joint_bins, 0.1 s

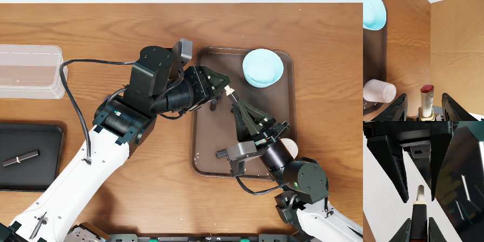R joints 27 66 9 74 -10 -60, 281 -78 284, 76 58 29, 6 -51 86, 14. L joints -31 81 66 -12 33 -65, 323 -39 303, 39 -84 -38, -2 -42 91, 30. Camera 26 42 908, 34 0 -94, 0 -100 0

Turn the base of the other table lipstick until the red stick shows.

128 127 129 126 127 86 0 128 128 128 128 128 128 80
